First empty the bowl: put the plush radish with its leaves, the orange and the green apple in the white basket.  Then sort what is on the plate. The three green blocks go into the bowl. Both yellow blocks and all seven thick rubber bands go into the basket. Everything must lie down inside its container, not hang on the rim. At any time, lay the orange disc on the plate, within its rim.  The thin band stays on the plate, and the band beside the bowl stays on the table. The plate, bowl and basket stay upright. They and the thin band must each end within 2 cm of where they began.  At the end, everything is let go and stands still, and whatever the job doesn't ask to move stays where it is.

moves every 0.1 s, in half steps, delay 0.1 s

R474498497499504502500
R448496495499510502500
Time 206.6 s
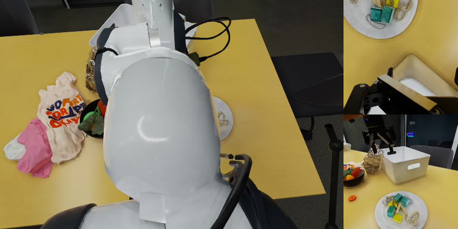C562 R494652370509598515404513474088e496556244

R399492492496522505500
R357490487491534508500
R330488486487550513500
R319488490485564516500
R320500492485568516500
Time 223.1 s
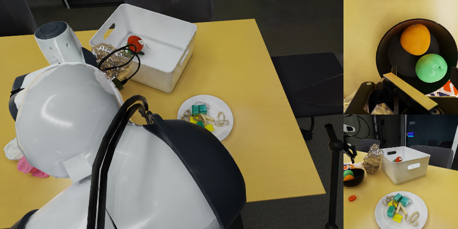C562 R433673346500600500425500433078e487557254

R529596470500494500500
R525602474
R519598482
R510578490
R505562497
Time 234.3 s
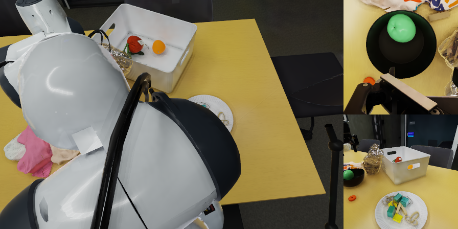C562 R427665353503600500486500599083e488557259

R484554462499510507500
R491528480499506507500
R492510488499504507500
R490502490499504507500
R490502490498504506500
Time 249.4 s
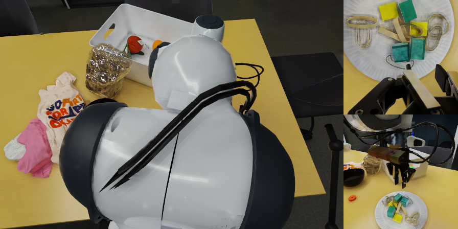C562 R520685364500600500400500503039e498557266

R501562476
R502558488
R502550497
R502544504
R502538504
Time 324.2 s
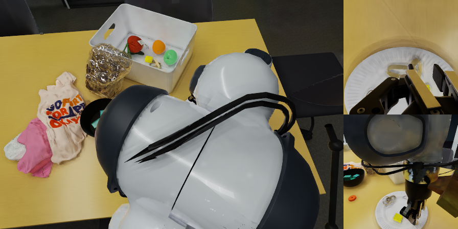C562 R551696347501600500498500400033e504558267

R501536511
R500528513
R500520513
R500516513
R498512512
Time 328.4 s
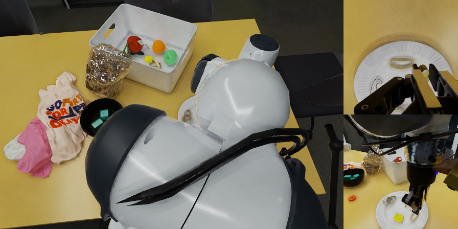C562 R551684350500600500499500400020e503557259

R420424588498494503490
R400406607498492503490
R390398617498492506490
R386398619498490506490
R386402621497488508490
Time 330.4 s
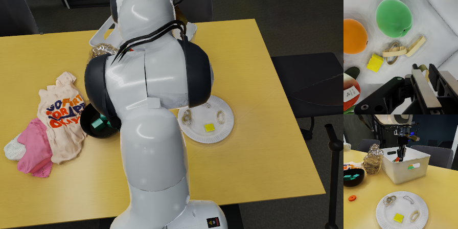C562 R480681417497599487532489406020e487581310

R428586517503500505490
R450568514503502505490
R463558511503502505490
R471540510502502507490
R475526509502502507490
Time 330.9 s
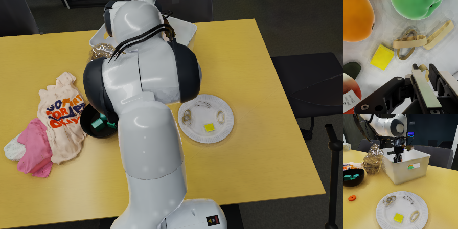C562 R471697419498599488534489406020e484587315

R477516507501502506490
R478508508
R478508508503502505516
R478508508503502505516
R481508508502502504516
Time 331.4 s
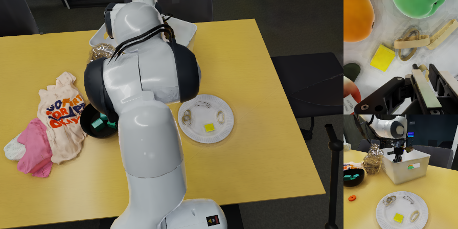C562 R471698419496599488533490406024e484588315

R486508504502500501508
R495506503
R499504504
R503500502
R506498502
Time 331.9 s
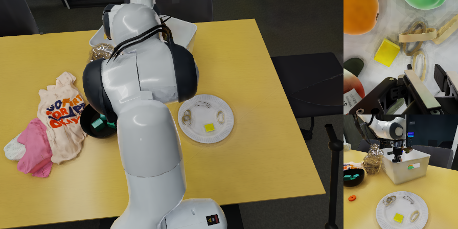C562 R468699419495599489533491406036e483589316

R504498501
hold
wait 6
R507474501
R513448503
R544406502497506500500
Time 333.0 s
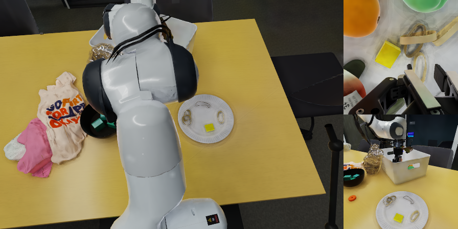C562 R469698420495599489533491406036e483588315

R571372497497510500500
R597352475497524500500
R611344453497538500500
R599356410496554499500
R582370374494566498500
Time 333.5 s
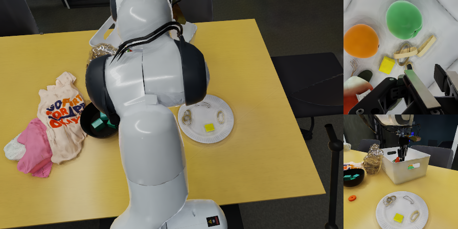C562 R483677421496599491521492403036e487582310

R557396344494574498517
R541414326495578496517
R534440315494580495514
R533458310496582492500
R542492309497582490500
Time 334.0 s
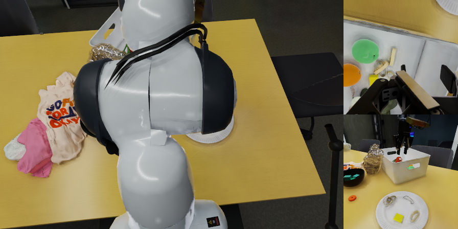C562 R495659401492599490474488404054e492566290

R550520308499580489500
R557558313499574489500
R560586318502568488500
R554612339502558488500
R545628357503550490500
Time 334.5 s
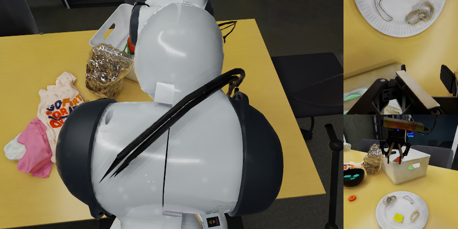C562 R505667370491599491429488430054e497558267

R529614396502532491500
R520594426503518492500
R511552457503508492500
R509522476503504492500
R508504486502502494500
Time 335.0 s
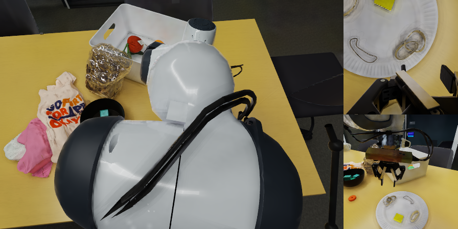C562 R508684358491599492420489441054e498557262

R507496491502500494500
R507496491
R507496491
R507496491
R503496490
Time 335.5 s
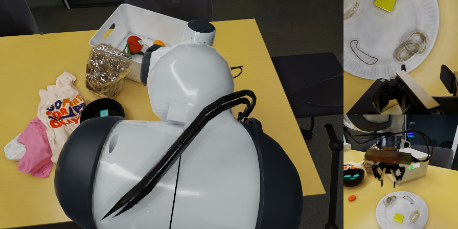C562 R509685358493600493420490441054e499557261

R502496491
R499496494
hold
hold
hold
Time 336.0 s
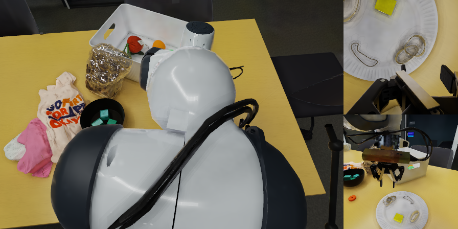C562 R509684356494600494420491441054e499557260

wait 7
R511518489
R524534476
R525558471
R522576472
R514574483
R506566489
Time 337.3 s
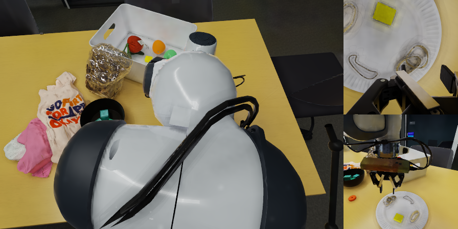C562 R512692352495600494419492443054e499557262

R502552497
R499542502
R498534503
R495530503501498506500
R492520504501498506500
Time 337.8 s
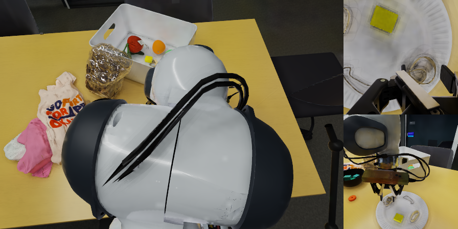C562 R513700351496600493419493442054e498558267

R492514504501498506500
R492508504501496506500
R492504504501496506500
R491502505501496506500
R491502505501498506500
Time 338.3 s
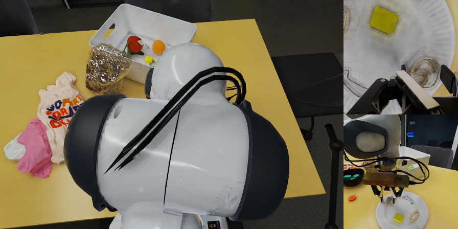C562 R513701351496600493419493442054e498558269

R493502505
R496502505
R499502504502498501460
R502502504500500500460
R502500504500500500460
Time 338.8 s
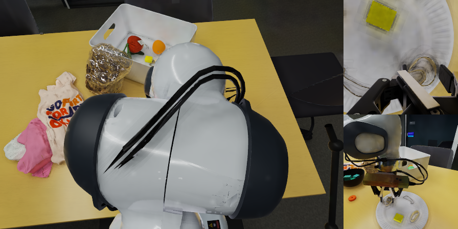C562 R512702351494600493420491441046e498558269

R502500501500500500460
R502484501500500500460
R500468500500500500460
R500442500
R499418494
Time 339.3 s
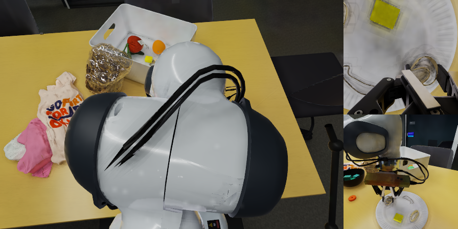C562 R512701353494600494420491441042e498558269

R500404490
R502398484
R505422481
R507448478498504496490
R510472477497504495490
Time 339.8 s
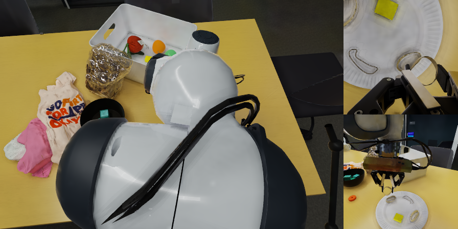C562 R510687354491599495421490439042e499557260

R513486477495504493490
R513492477495504493490
R513492480496504492490
R511490483498504493490
R506490487
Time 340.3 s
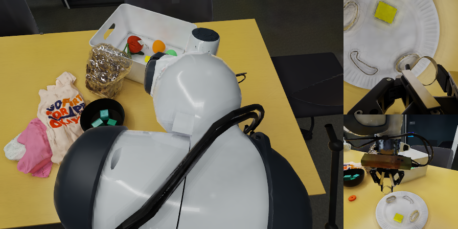C562 R512686353494600493420491441042e499556258

R500494490
R497498495
R497500498
hold
hold
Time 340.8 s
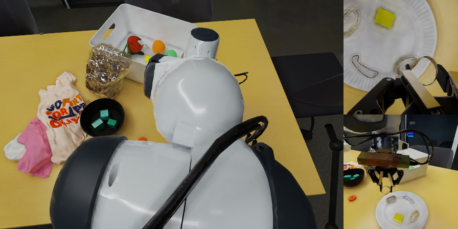C562 R512685351494600493420491441042e499556256

hold
R500502503
R500502503
R500502503
R500502503
R500502503
R500502503
R494482518
R486460530
R471418559497500498490
R459384580494500498490
R449360600491500495490
R443354611489500494490
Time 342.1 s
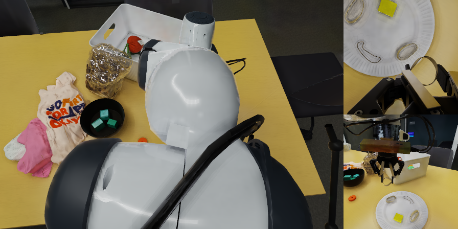C562 R508672360496600493420492441042e498557258

R436372626488500493490
R432394640485500490490
R429448661483498489490
R427490677482498488490
R435554678482498488490
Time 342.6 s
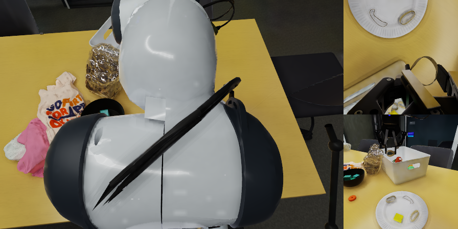C562 R497651379500599490419494441042e495559268

R445598676480500489490
R460642650482500491490
R473664627483500492490
R482674593487500494490
R488676570492500497490
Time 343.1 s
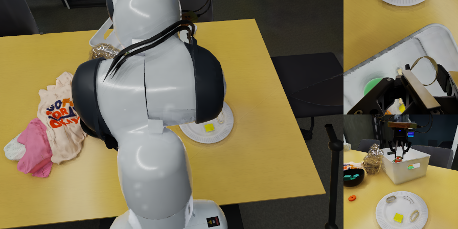C562 R491673404507598480419494442042e489573300

R489648550
R490620533
R487588523
R486566517
R485540516
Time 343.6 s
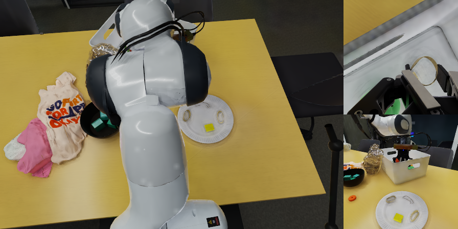C562 R491695409510597478419495441042e487583312

R484524513
R484514510
R484510510
R484510510502500504516
R484510510499500504516
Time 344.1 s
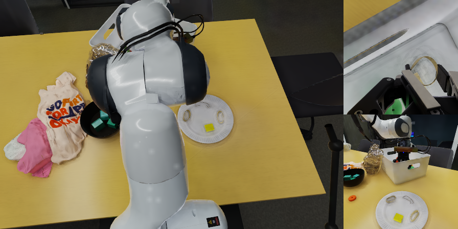C562 R491697409510597479419495441042e487585313

R485510509499500504516
R489510507500500503509
R495508503
R497504500
hold
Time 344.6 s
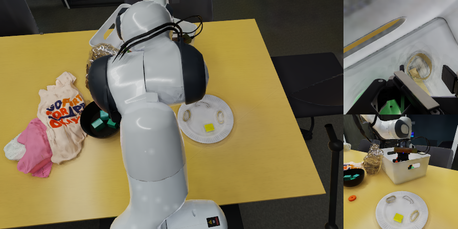C562 R489699410508597479419494442057e487586314

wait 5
R500472497
R500444497
R495394496499504502500
R493350489499510502500
R492318471501522506500
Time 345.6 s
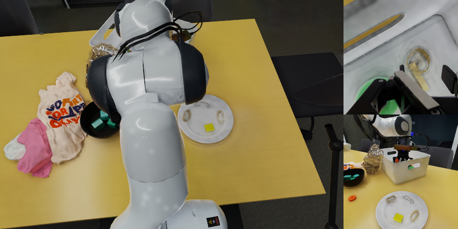C562 R488690412507598480419494442057e487583311

R493306451502536507500
R511328412505550509500
R528354377506562512500
R556412345508570516484
R575458322506578518484
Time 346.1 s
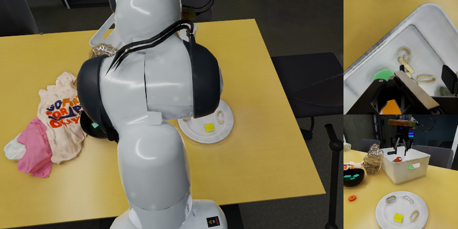C562 R490659404496599485407491465054e491570295

R590508316511580519487
R594542317511582519500
R591574324512574517500
R586592333510568516500
R570612357510558513500
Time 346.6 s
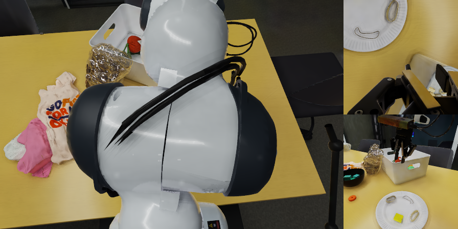C562 R510665378481598496402481510041e498559272

R558624378508550512500
R534610412507534508500
R516594441505518504500
R502554468502508501500
R497526485
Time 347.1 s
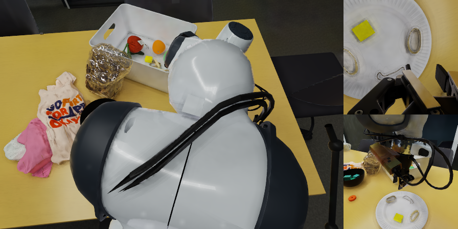C562 R518685362476597504408476530041e500557264

R499510494
R500502497
R498502496
R498502496
R498502496
R498502496
R498502496
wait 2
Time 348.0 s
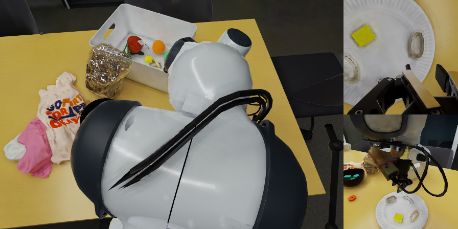C562 R518686362476597504408476531041e500557264

hold
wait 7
R490514487
R481532472497498500500
R474556469
R473572473
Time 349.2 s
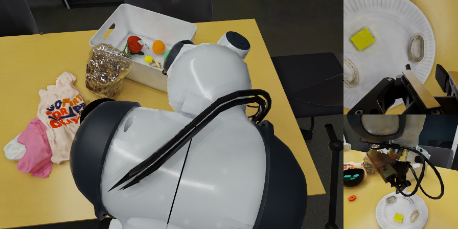C562 R517688360476597504408476530041e500557265

R476570486
R482566496
R488558506
R491552508
R493544509
